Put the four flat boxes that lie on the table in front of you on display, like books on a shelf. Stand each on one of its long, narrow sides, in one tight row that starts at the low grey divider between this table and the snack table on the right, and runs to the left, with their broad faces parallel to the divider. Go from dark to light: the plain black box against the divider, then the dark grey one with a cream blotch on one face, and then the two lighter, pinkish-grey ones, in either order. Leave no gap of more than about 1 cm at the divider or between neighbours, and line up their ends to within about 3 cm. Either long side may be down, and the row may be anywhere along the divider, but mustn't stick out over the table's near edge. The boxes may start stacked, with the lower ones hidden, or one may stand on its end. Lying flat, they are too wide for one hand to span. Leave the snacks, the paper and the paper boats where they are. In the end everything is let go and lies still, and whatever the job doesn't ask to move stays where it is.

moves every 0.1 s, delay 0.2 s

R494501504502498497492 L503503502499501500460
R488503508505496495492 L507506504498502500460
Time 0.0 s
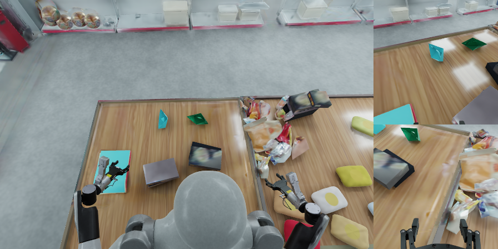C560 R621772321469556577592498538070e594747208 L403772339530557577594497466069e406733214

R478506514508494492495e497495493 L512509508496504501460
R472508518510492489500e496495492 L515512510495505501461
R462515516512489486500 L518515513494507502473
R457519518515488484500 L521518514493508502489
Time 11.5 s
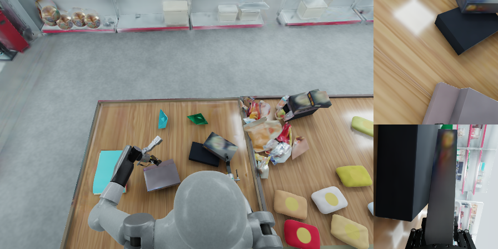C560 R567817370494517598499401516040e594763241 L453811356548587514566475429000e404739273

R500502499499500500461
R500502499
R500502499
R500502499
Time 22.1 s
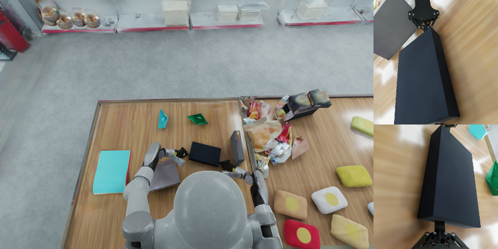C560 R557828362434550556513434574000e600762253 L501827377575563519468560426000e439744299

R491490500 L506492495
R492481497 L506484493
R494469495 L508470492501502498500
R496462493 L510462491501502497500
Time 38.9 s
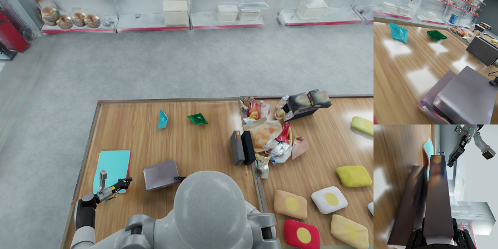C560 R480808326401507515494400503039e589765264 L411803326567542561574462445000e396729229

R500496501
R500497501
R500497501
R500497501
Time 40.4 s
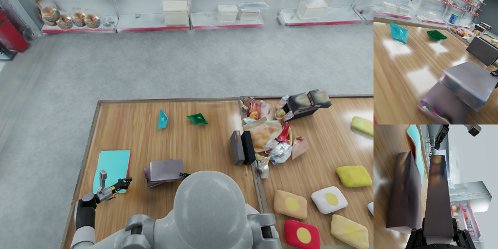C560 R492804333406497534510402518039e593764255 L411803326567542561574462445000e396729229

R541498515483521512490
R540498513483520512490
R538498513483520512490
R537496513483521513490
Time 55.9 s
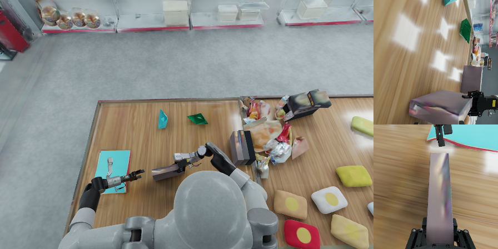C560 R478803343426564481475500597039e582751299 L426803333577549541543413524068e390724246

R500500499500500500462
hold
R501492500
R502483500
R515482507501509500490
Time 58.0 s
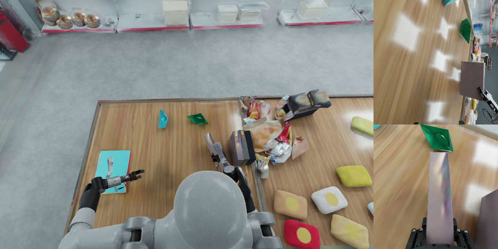C560 R553796369492565576595483525039e586766247 L426803333577549541543413524068e390724246

R535508510501513501490
R528509507501507500490
R520509505
R514507502
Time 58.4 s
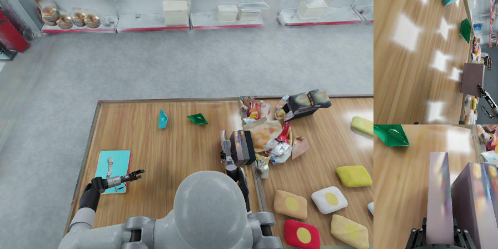C560 R568799373508564577598482504039e578768245 L426803333577549541543413524068e390724246

R514505501e514498500
R508503501e512498501
R505503501
R500502501500500500514
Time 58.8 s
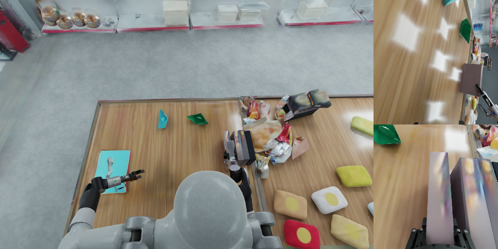C560 R572802373509564577598482504039e580767245 L426803333577549541543413524068e390724246

R500500501500500500509
R500499501501500500507
hold
hold
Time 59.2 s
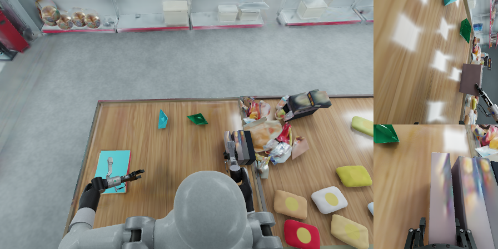C560 R572802373509563577598482504047e582767245 L426803333577549541543413524068e390724246

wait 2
R503494500500500503500
R505488500499500506500
R509481501500500507500
R508478502501500507500
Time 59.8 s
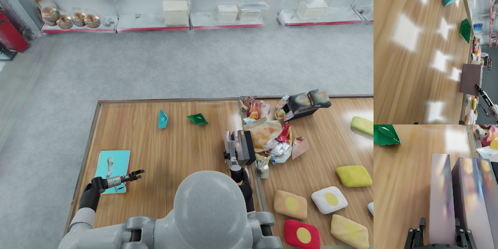C560 R573801373506564576599487504047e582767245 L426803333577549541543413524068e390724246

R506470504501501504500
R501464505
R499465509502500500522
R500472511501500500522
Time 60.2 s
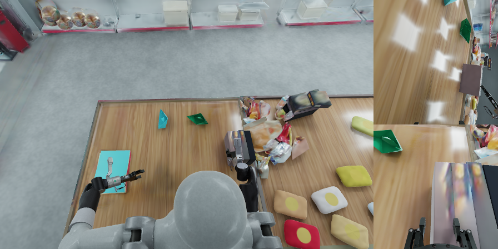C560 R575793373502565576600493504047e583767246 L426803333577549541543413524068e390724246

R501484508501500500515
R501491505
R500498502
R500498501
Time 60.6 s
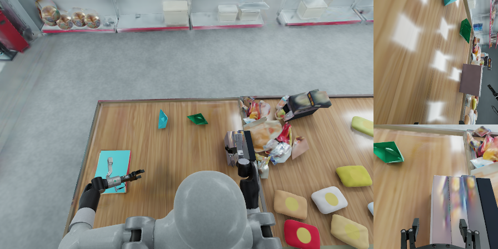C560 R574784376502564577600492504069e583767251 L426803333577549541543413524068e390724246

hold
hold
hold
hold
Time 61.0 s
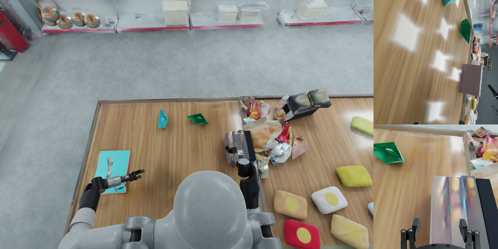C560 R574784376502564577600492504069e583767251 L426803333577549541543413524068e390724246

hold
hold
hold
hold
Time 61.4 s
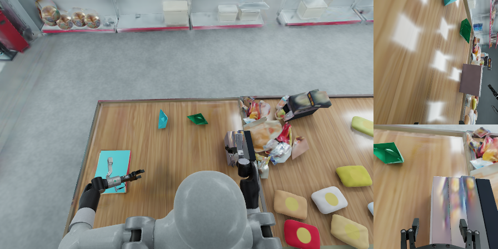C560 R574784376502564577600492504069e583767251 L426803333577549541543413524068e390724246

hold
hold
hold
hold
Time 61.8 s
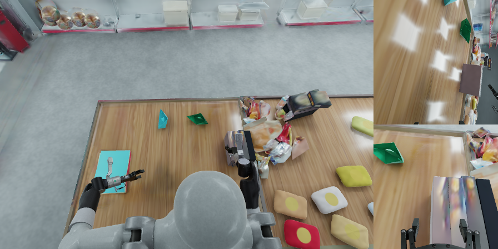C560 R574784376502564577600492504069e583767251 L426803333577549541543413524068e390724246

done
